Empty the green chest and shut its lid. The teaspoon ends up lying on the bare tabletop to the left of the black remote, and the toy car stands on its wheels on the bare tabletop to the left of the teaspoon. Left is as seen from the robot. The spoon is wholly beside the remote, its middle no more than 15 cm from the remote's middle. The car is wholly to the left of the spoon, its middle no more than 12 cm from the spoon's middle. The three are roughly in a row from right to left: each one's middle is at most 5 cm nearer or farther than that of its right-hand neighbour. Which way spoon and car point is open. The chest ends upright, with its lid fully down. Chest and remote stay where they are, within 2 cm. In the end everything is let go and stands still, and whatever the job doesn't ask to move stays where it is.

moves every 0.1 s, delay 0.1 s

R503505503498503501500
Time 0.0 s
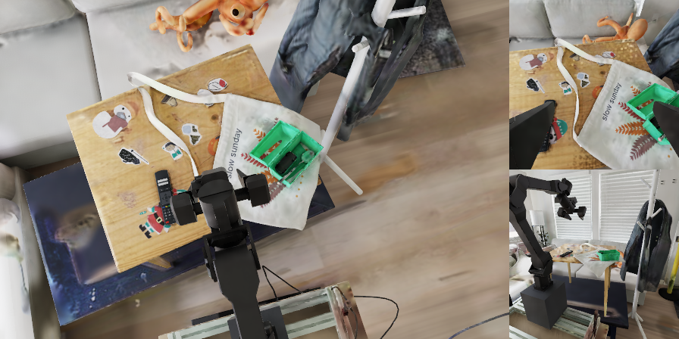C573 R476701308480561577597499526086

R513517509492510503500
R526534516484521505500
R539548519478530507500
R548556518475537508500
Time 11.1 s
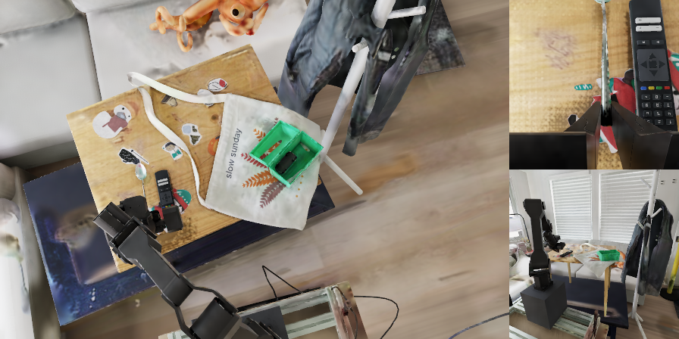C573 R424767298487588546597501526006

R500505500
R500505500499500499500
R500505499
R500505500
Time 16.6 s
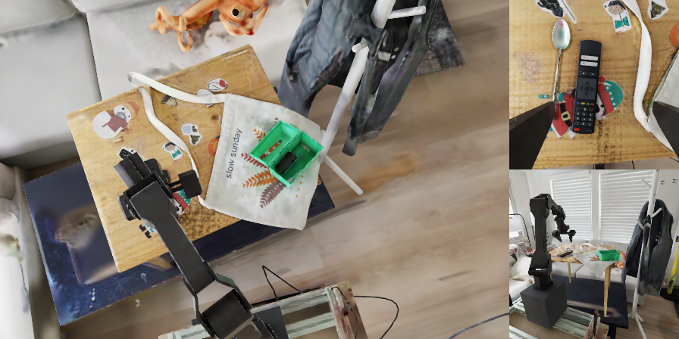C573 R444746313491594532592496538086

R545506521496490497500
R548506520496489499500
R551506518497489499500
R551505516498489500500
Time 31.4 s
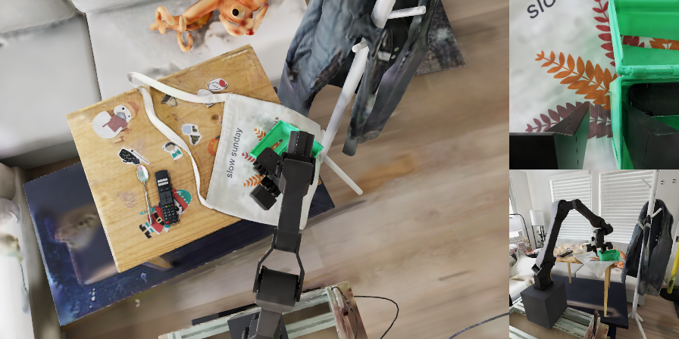C573 R509766325477594526568496574037

R500500500500500500540
R500500500500500500520
R500500500500500500507
hold
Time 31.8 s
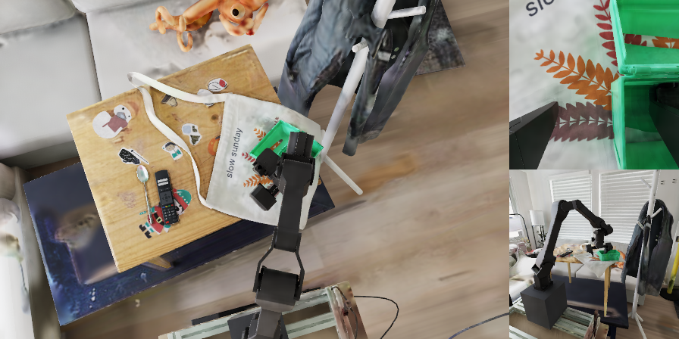C573 R509766325477594526567496574079

hold
hold
R499494499
R498488498
R498485498
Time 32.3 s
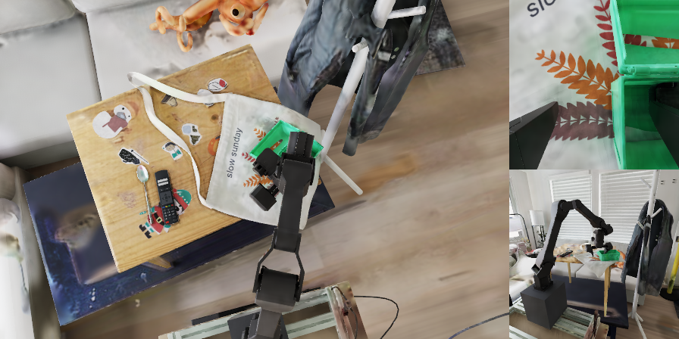C573 R508764325477594526567496574079

R498490499
R501490500
R504488502
R505486503
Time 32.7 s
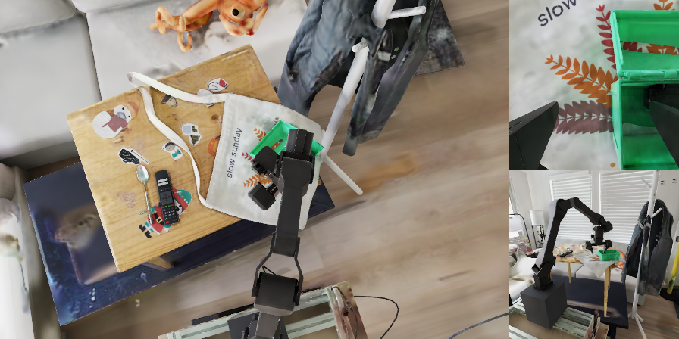C573 R508759325477594526568496574079

R505486504
R504486503
R505486503
R503491502
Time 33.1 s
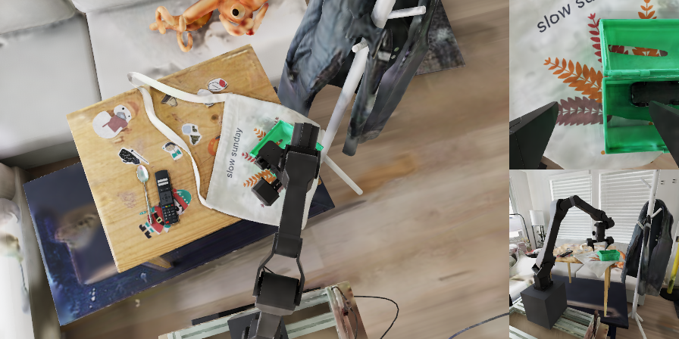C573 R510754326478594526568496574079

R506497504499499501500
R510499507
R512499509
R511500508499500501500
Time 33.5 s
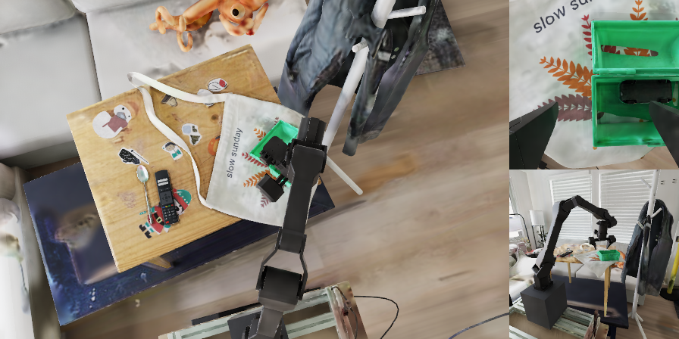C573 R514753329477594525567497574079

R510500507
R509499506
R508500505
R507500505
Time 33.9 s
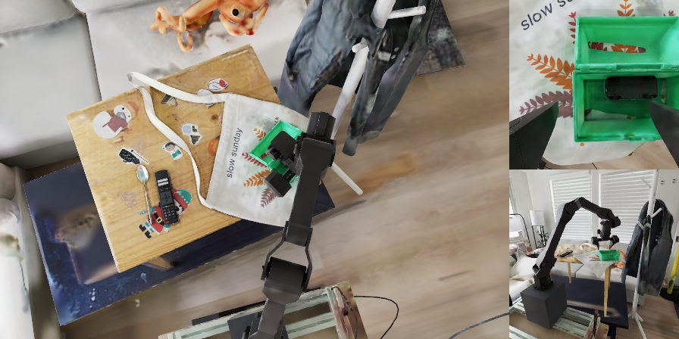C573 R517753331476594524567498574079

R506500505499499500500
R506500504
R505500503
R504500503
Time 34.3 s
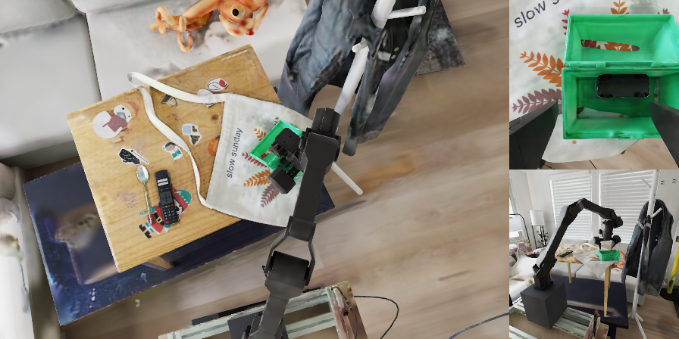C573 R520753333476594523566499575079

R504500503
R504500503
R504499503
R503500503500500501500
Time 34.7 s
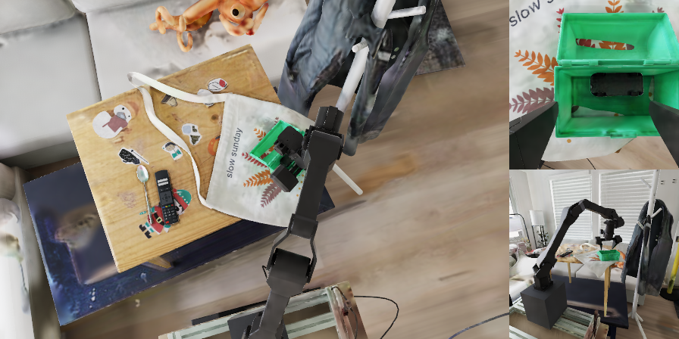C573 R521753334476594523566499575079

R504500503
R504500503
R504500503
R504500503
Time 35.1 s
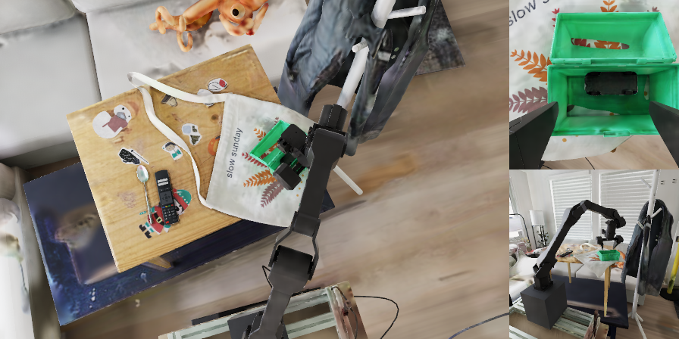C573 R522753335475594523567500575079

R503500503
R504500502499499501500
R503500502
R502500501
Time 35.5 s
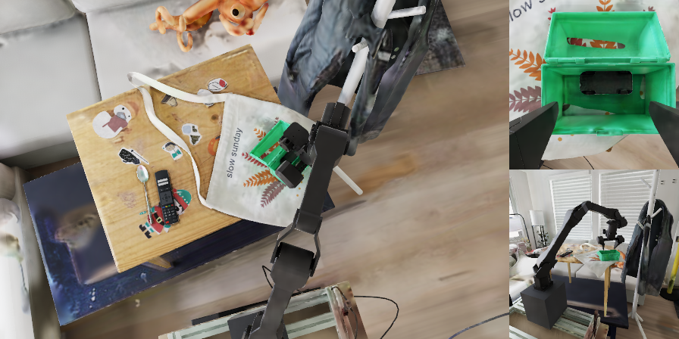C573 R524753336474594522566501575079

hold
hold
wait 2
R499506502
R499512504500501500500
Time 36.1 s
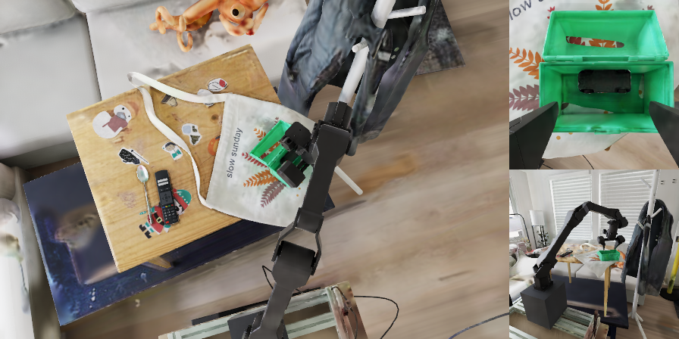C573 R524753336474594522566501575079

R497515504
R499510503
R498508502
R498509502
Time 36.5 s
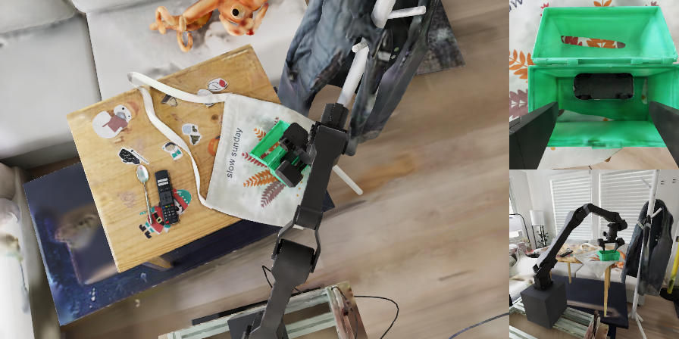C573 R523757338474594522566501575079

R497510503
R497509502
R498508502
R498508502
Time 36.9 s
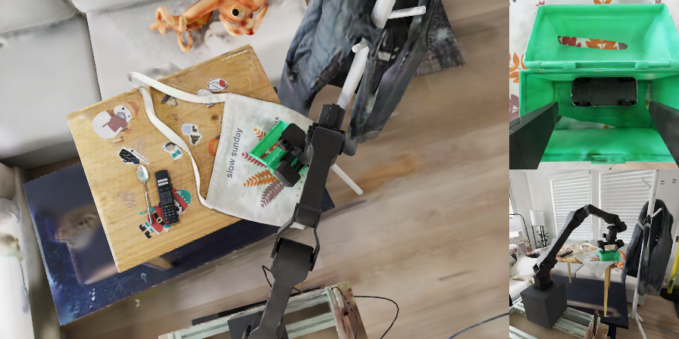C573 R522761339474594522566501575079

R498507502
R498507501
R498506501
R499505501
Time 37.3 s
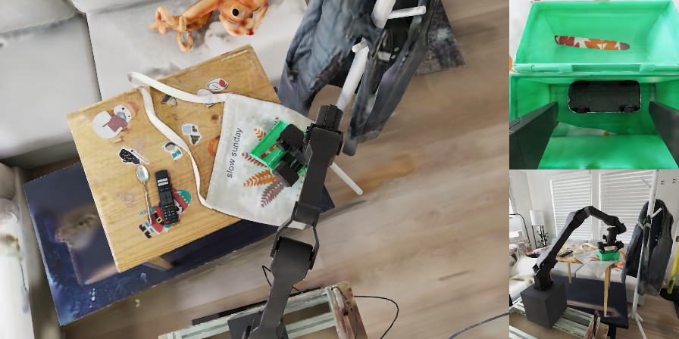C573 R522764339474594522566501575079

R499505500
R499505500
R499505500
R498504501
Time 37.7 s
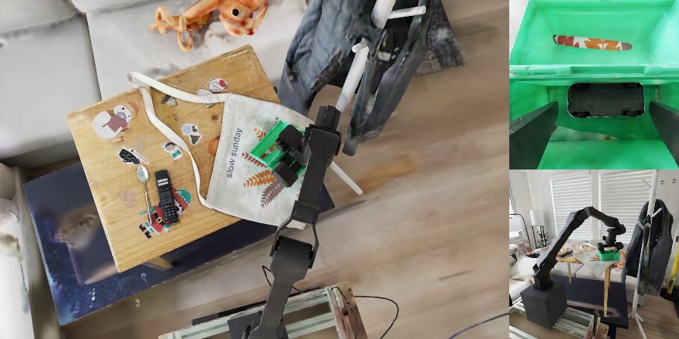C573 R521765340474594522566501575079

R498505501
R499505501
R499505501
R499505501
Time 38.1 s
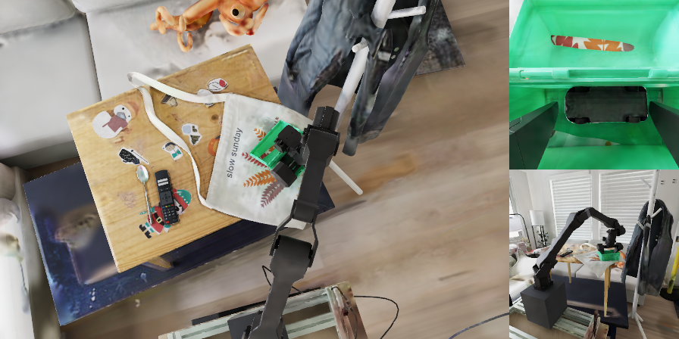C573 R521767340474594522566501575079

R499505501
R499503500
R499501500500500500495
R500501499500500500495
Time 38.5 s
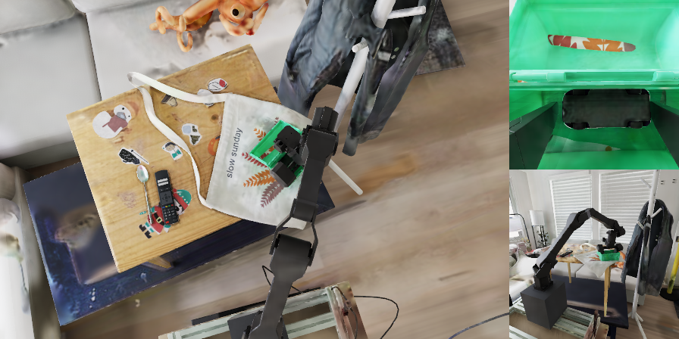C573 R520768340474594522566501575077

R500500500500500500490
R500500500500501500490
R500499500501501500490
R500500499500500500490
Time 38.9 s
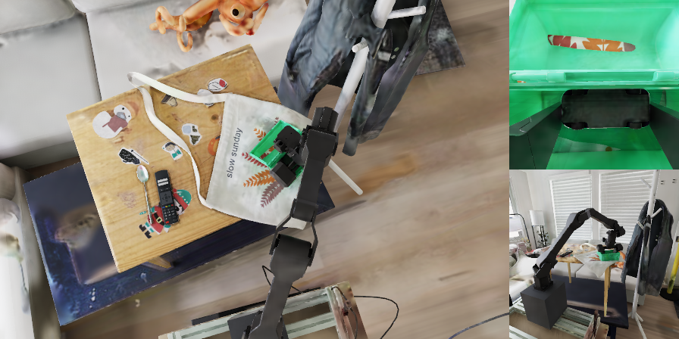C573 R520768340474594523567501574068

R500500500500500500490
R500500501500500500490
R500501499500500500495
R500500500500500500495
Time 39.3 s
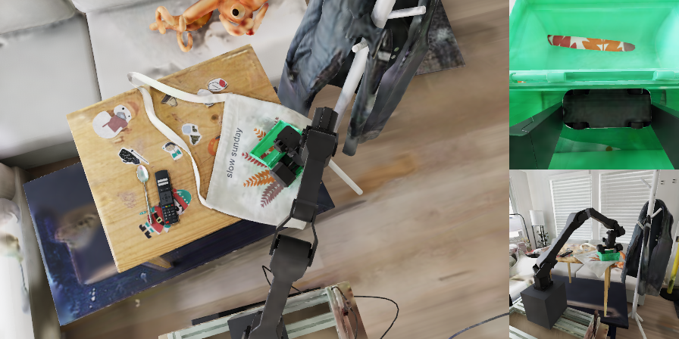C573 R520768340474594522567501574066

R500500499500500500495
R499499500500500500505
R500500500
hold
hold
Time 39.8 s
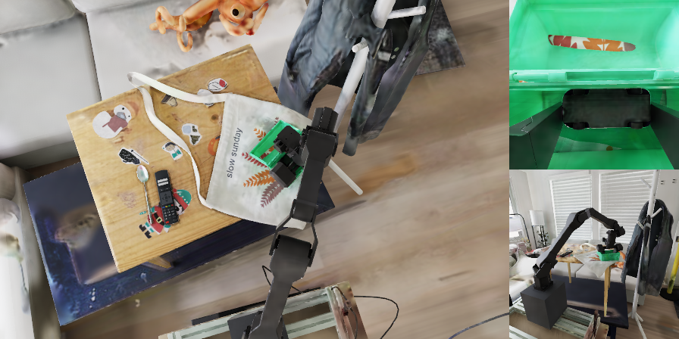C573 R520768340474594523567501574067

R500495499
R500489498
R500485498
R500484499
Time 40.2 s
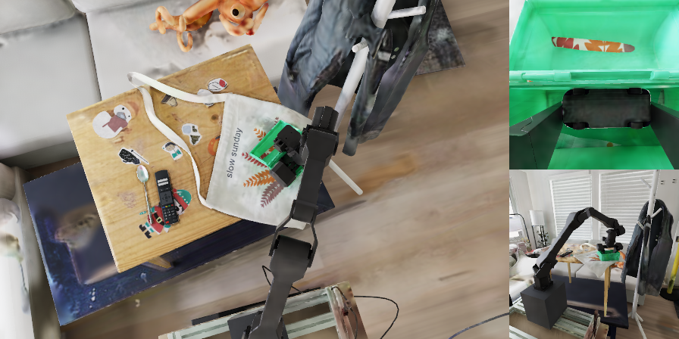C573 R520765340474594522567501574067

R499489500
R500489499
R500487498
R500485498
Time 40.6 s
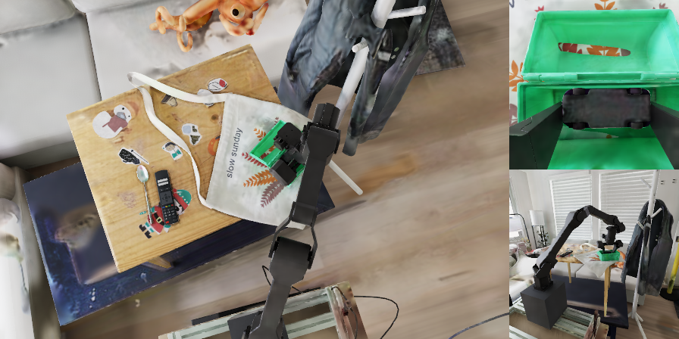C573 R520761340474594522567501574067

R500484498
R499484498
R499485498
R500484498
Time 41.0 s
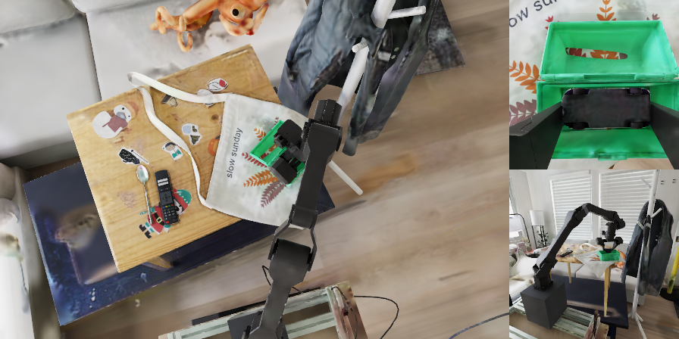C573 R520755339474594522567501574067

R500488498
R500488498
R500487498
R500485497
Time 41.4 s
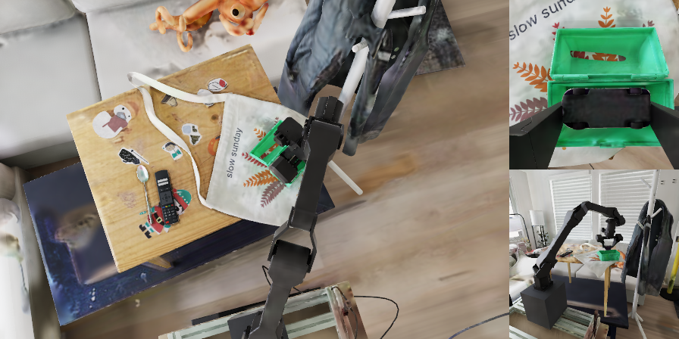C573 R520749338474594522567501574067

R500485497
R500490499
R500496500
hold
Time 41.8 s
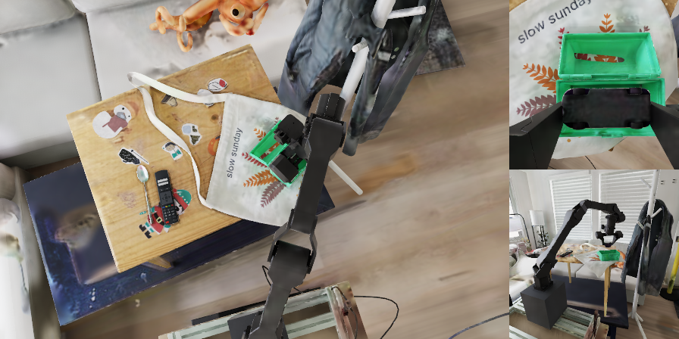C573 R520745337474594522567501574067

hold
R496501500
R486502501
R473503502498500499500
R458504502
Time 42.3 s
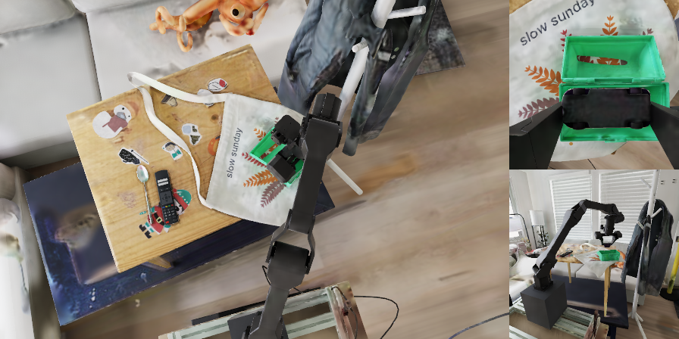C573 R515746338474594522566501575067

R446506499498501499500
R435507496498501499500
R428507491498502498500
R422508484498502498500
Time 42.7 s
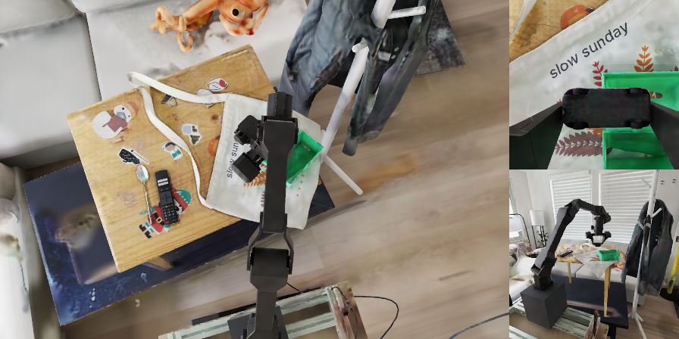C573 R490748336477595519567501574067

R419509477
R418510469499502499500
R420510461
R425510455501502500500
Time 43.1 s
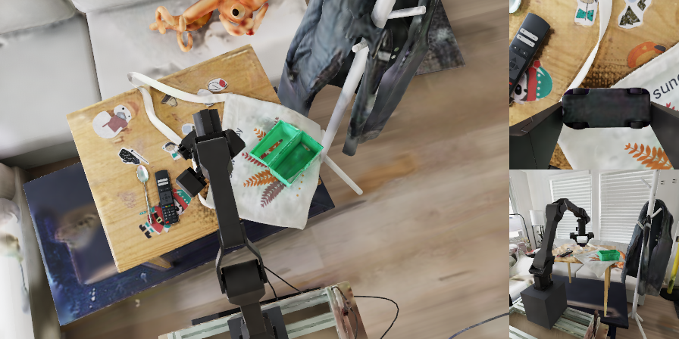C573 R457752324480596518569501572067

R431510450502502501500
R439509447502503501500
R446509445501503502500
R455508447502502502500
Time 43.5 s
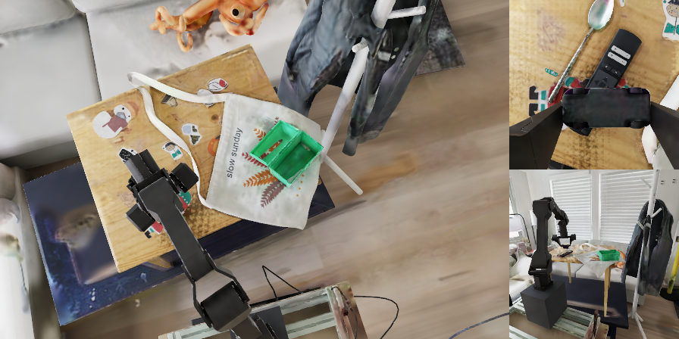C573 R432755303479595522571499570067

R464507450502502503500
R471506456501502503500
R479505464501502503500
R486503473
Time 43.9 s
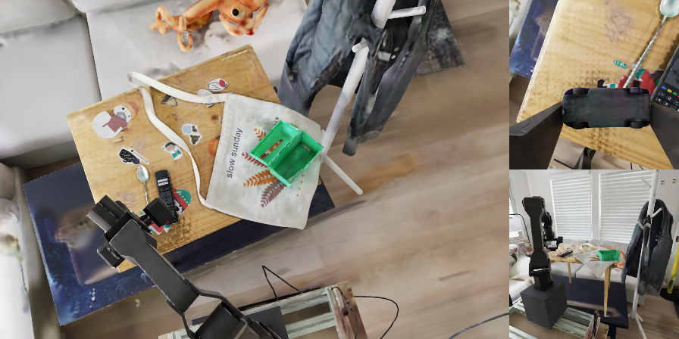C573 R419758285477594524573500569067

R492502484
R497501495
hold
hold
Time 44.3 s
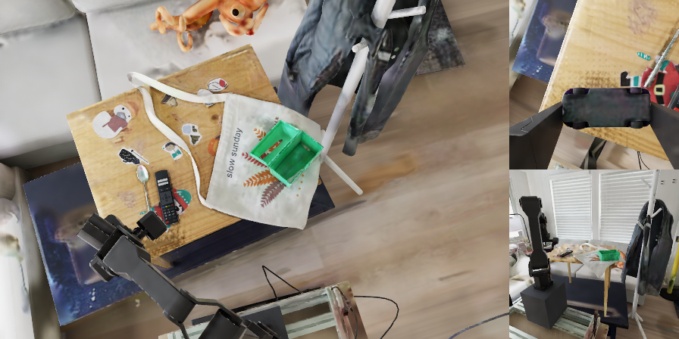C573 R417759281476594525573500568067

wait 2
R500502500505500505500
R498505500510500510500
R499509500512500512500
R499509499513500512500
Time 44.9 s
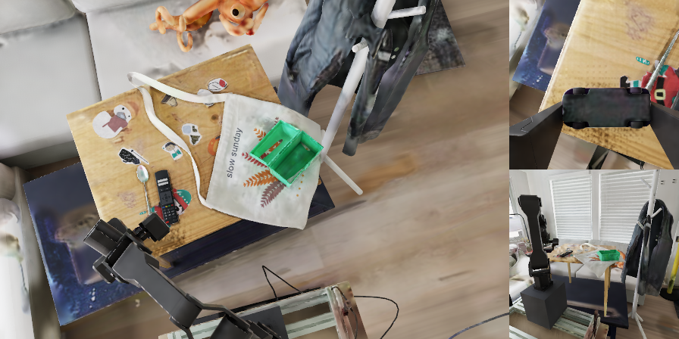C573 R417760281466588535573501569067

R499508499513500512500
R499508499513500512500
R498507500513500513500
R499508500512500512500
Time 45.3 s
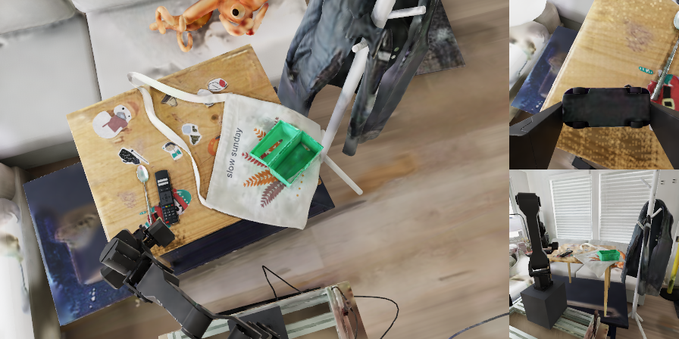C573 R416764281452573549573501568067

R499505499508500508500
R500505499507500506500
R499505500508500507500
R500506500509500508500
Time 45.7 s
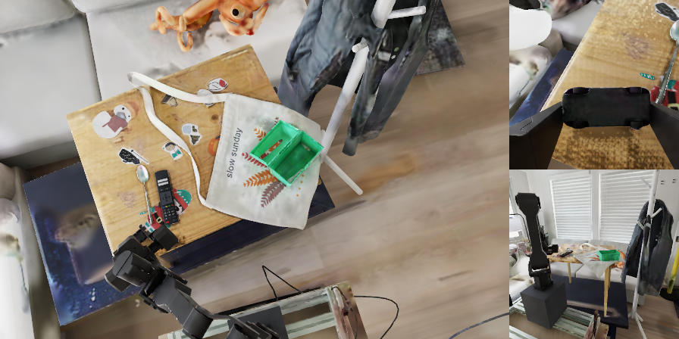C573 R416766281445560557573501569067

R500504499508500507500
R500504499507500506500
R500505499506500506500
R500505500506500506500
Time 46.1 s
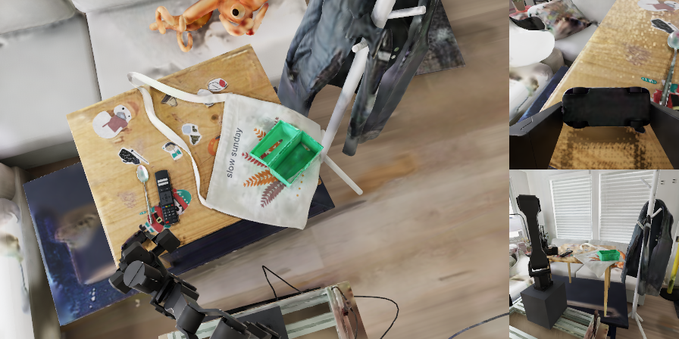C573 R415768281439548563572501569067

R500504500505500505500
R500505499504500504500
R500505499504500503500
R501505500504500503500
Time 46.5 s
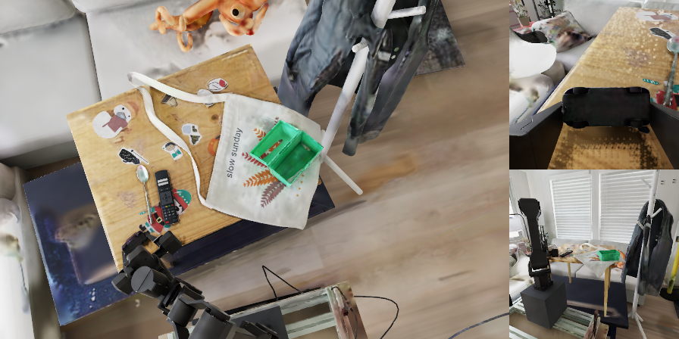C573 R415769281436540566572501569067

R500504500503500503500
R501506500503500503500
R501506499503500502500
R501505499501500500520
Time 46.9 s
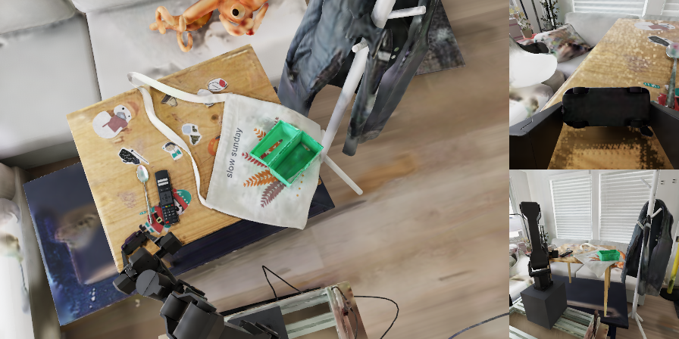C573 R415769282434532568572502569067

R501504499500500499520
R501504499499500499512
hold
hold
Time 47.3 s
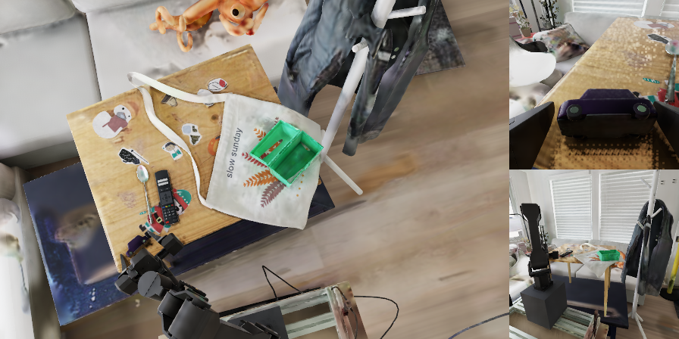C573 R415771281435534568573500569086

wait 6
R500501499495500495500
R501502499490500490500
R501502499487500487500
R501501499486500487500
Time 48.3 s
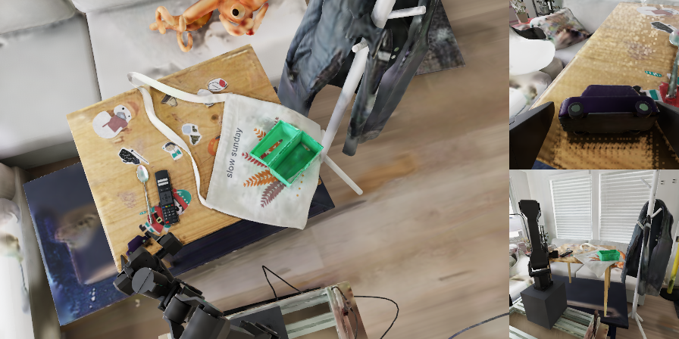C573 R416772281440548564573500569086

R501500499486500487500
R501501500486500487500
R501500500486500487500
R501501499486500487500
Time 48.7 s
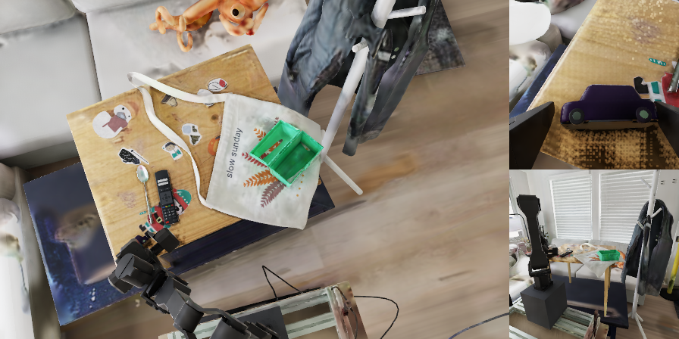C573 R416772280450570552573500569086

R501500498486500487500
R501500499486500487500
R501500500486500487500
R501500499486500487500
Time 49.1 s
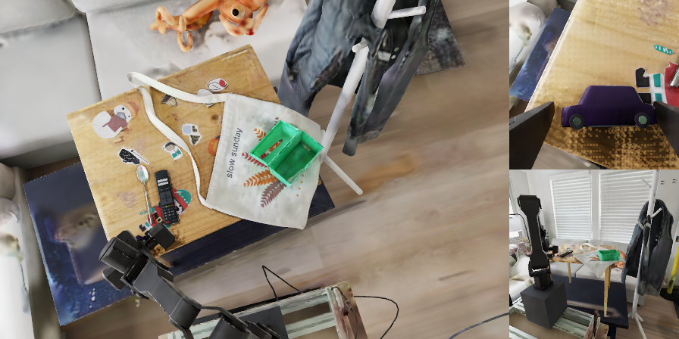C573 R417772280465586537573500568086

R502500499486500486500
R502501498486500486500
R502501498486500487500
R501500499486500487500
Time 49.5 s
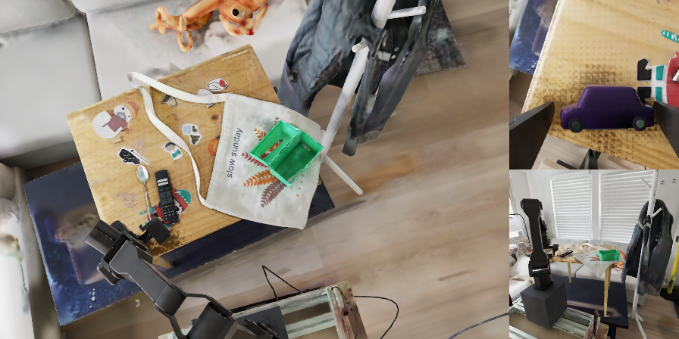C573 R417772279482597519573500568086

R501500499486500487500
R502500499486499486500
R502500498486499487500
R502500498486500487500
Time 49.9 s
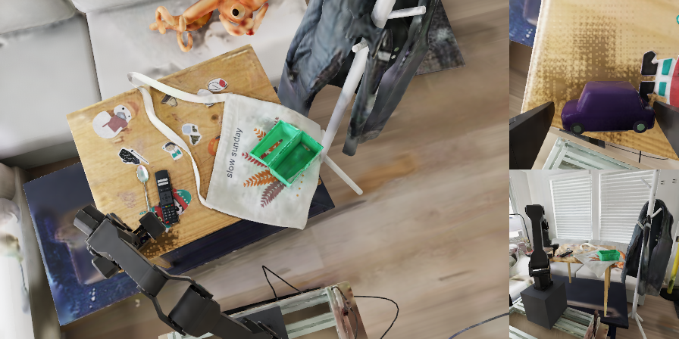C573 R418771278501600499573500568086

R501500499487500487500
R502499499487500488500
R501499499492499493500
R501500499497500497500
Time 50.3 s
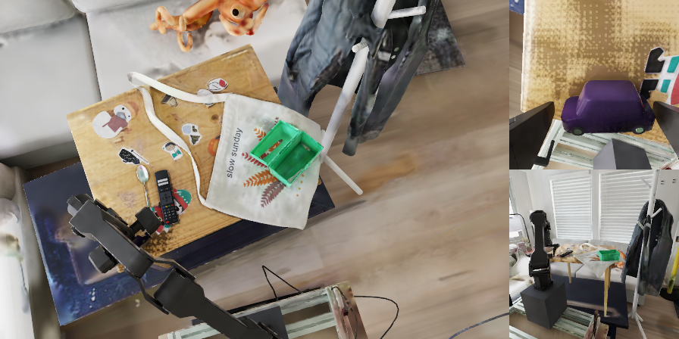C573 R419771278516597482574500568086

hold
hold
hold
hold
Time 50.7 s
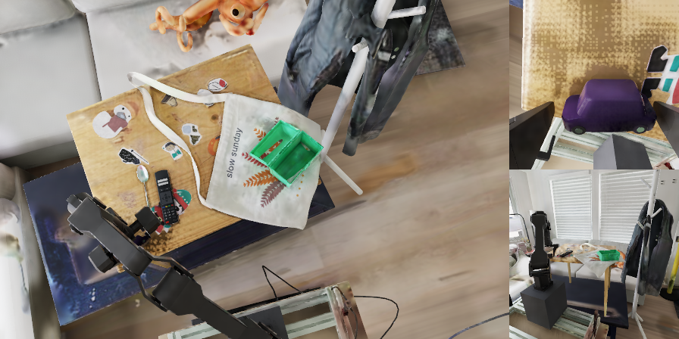C573 R418771278516597483573500568086

R500500501500500500495
R500500500500500500495
R500500500500499500490
R500500500500500500490
R500500500500500500490
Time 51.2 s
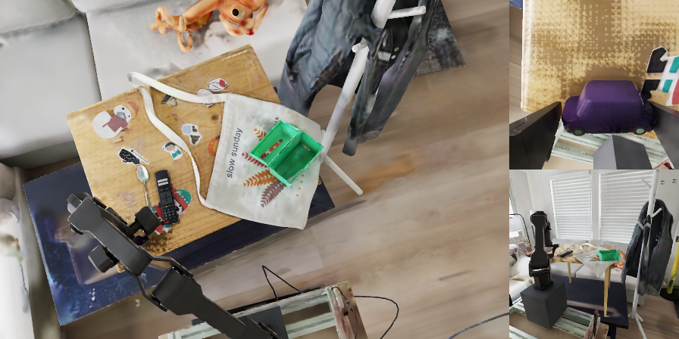C573 R418772278516597483573500568069

R500500500500500500490
R500500500500500500495
R500500500500500500490
R500500500500500500495
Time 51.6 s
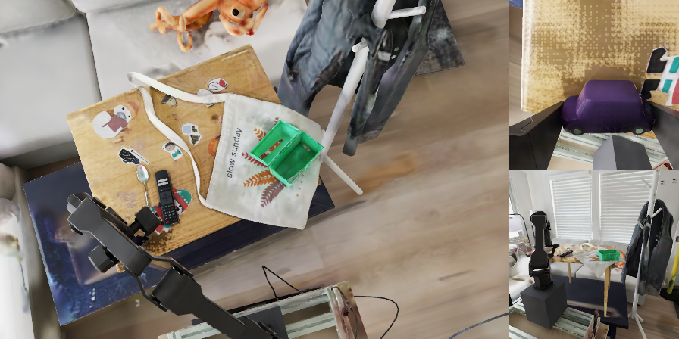C573 R418771278516597483573500568067

R500500500500500500495
R500500500500500500495
R500500500500500500505
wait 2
R498495503505500505500
R496489505509500509500
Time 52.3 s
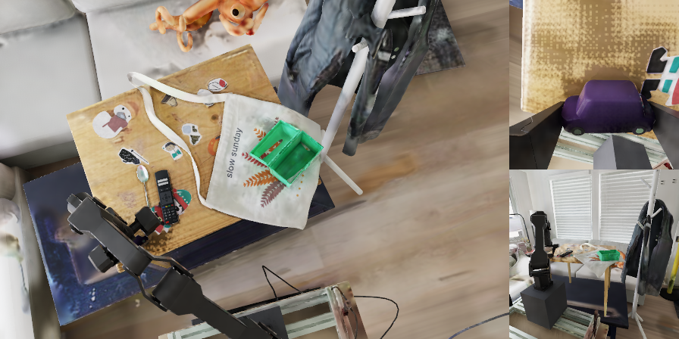C573 R419771278515598484573500568067

R497491505508500507500
R495496507508501507500
R494499510509501508500
R492500512509500509500
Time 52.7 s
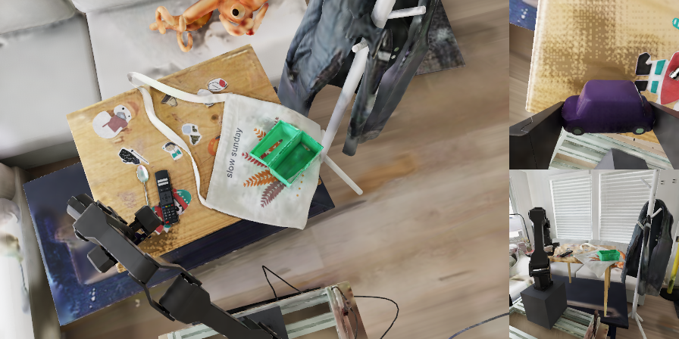C573 R416769281502600497574500568067

R491500512510500509500
R492499512510501509500
R492499512509501508500
R492499512510500508500
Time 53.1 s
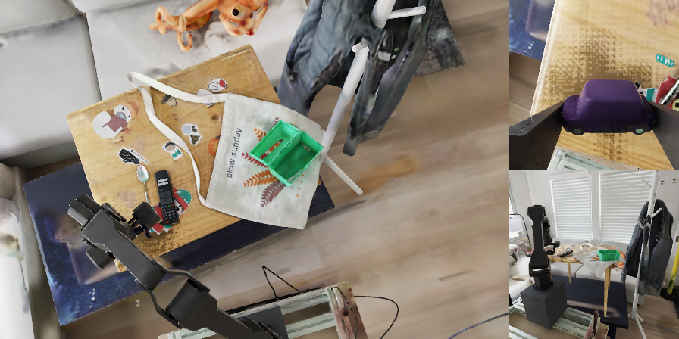C573 R413769286490599510574500567067

R492500512510500509500
R493500511510501509500
R492499512510501509500
R492499512510501509500
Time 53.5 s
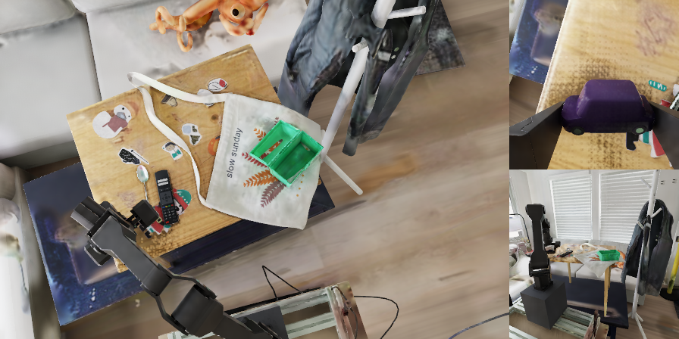C573 R410769290479595524574500567067

R492499511509500508500
R492499512509500508500
R492499512510500509500
R492499511510501509500
